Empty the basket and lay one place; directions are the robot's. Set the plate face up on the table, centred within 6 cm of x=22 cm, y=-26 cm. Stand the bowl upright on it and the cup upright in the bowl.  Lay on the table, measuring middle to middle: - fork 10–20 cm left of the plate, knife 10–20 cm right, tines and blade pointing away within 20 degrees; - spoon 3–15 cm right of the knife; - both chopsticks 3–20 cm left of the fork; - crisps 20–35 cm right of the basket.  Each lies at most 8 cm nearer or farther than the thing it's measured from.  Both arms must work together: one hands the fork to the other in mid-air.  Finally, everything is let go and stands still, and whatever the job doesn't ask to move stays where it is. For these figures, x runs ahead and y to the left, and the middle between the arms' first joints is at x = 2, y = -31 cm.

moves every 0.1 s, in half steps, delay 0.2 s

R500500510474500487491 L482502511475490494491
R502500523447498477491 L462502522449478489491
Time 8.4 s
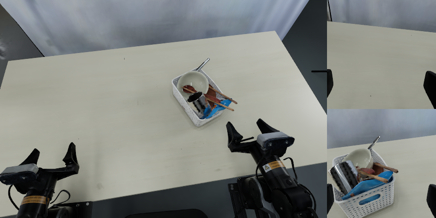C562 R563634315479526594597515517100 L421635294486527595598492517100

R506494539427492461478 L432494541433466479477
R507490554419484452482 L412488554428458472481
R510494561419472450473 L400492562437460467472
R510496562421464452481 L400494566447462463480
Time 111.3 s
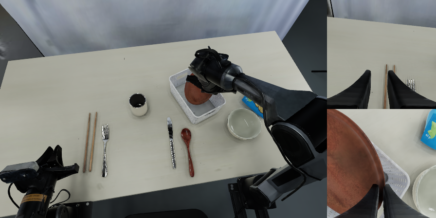C562 R545643350533591526589479459004 L421636294484531594598493519017

R452436447492500561496
R409468412488502557496
R383500389486502548496
R371536373484504538496
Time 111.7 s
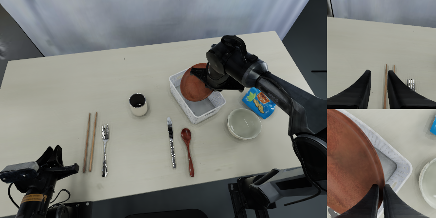C562 R542633346511596525591500459004 L421636294484531594598493519017

R366550370482506535496
R364558378486508536496
R366564382486510536496
R367574386486510536496
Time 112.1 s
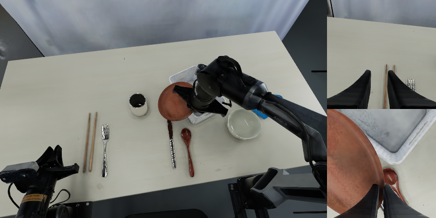C562 R521639323491598515589515458004 L421636294484531594598493519017

R371580389486510536496
R379594397486510532496
R387602402487510530496
R425596439490508521496
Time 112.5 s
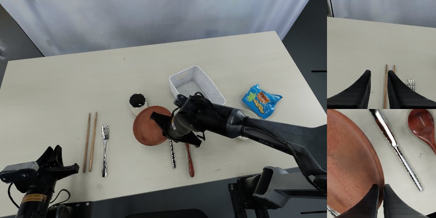C562 R501651304475596510584527454004 L421636294484531594598493519017

R458586471494506513496
R483554493497506508496
R490528500
R492512501
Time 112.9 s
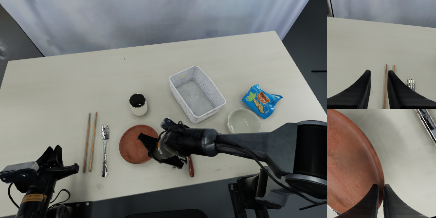C562 R493664296468595507581531450004 L421636294484531594598493519017

R494508501
R496508499
R496508499
R496508499
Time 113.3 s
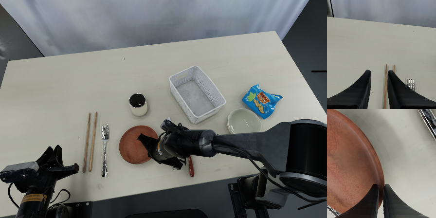C562 R492666296468594508580532450004 L421636294484531594598493519017

R496508499
R496508499
R496508499
R498508500
R500506500
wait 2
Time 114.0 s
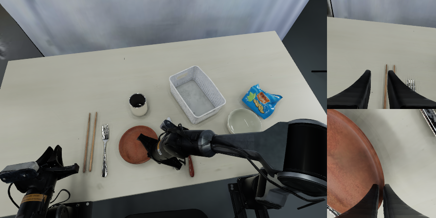C562 R492666296467594508580532449004 L421636294484531594598493519017

hold
R500510500
R500520500
R500526500502500500496
R500528500
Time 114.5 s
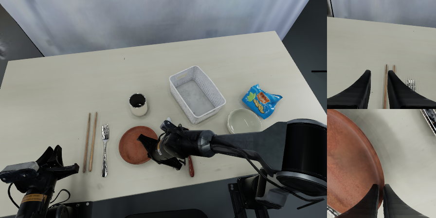C562 R492667296467594508580532449004 L421636294484531594598493519017

R500518500
R498508500
R502506498500500500514
R504504499500500500514
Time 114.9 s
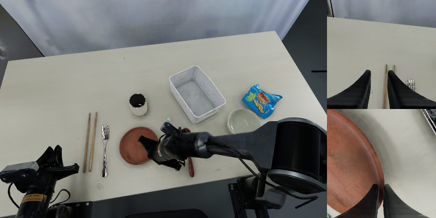C562 R491671297466594509580534450004 L421636294484531594598493519017

R504504499500500500510
R504504499
R505504497
R507504497
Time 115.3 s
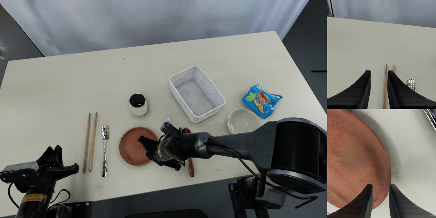C562 R491671297465593509579535450016 L421636294484531594598493519017

R507504497
R507504497
R507504497
R505504497
R504502499
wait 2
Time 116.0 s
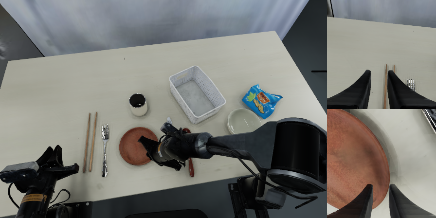C562 R491671297465593509579535450016 L421636294484531594598493519017

hold
R502502498
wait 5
R509472495
R517440495
R563422500499500494500
R604418509502500488500
R648446523503506484500
R676474527503510482500
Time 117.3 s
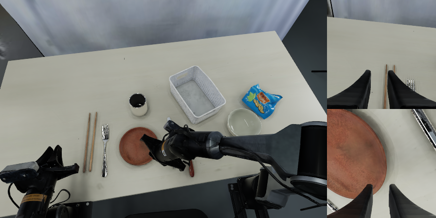C562 R496662296466594508579534449016 L421636294484531594598493519017

R688492529504518487506
R688494529508526491506
R686492529511542496505
R686490529514556498500
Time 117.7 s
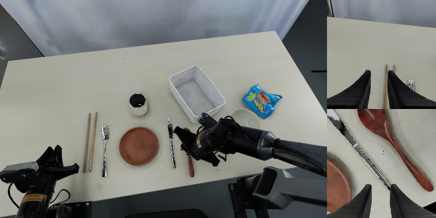C562 R528657300474596513576529442021 L421636294484531594598493519017

R686492527513576496500
R686492525511588494500
R680500524495594493500
R675508523481592493500
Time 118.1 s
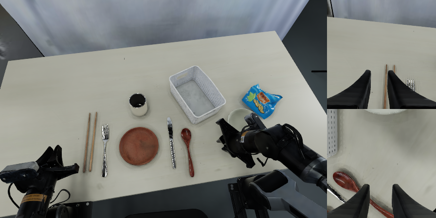C562 R558655305483594529546534418023 L421636294484531594598493519017

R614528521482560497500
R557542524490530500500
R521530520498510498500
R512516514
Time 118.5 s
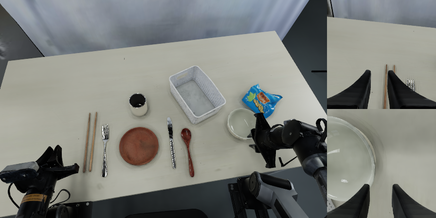C562 R578659308496597524512525404023 L421636294484531594598493519017

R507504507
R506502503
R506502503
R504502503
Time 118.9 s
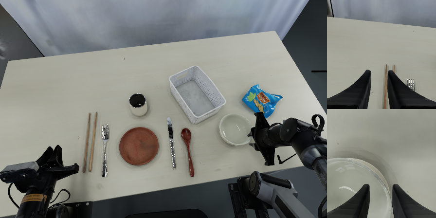C562 R579660309496597525511525404023 L421636294484531594598493519017

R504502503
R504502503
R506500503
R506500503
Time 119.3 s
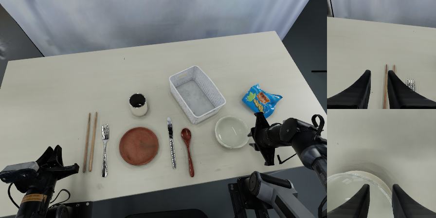C562 R579661309496597525511525404023 L421636294484531594598493519017

R504500503
R504500503
R504500503
R504500503502492500500
R504500503502482500500
R502500500500464498500
R498502500500452500500
R496502497498440500500
R496498497500430500500
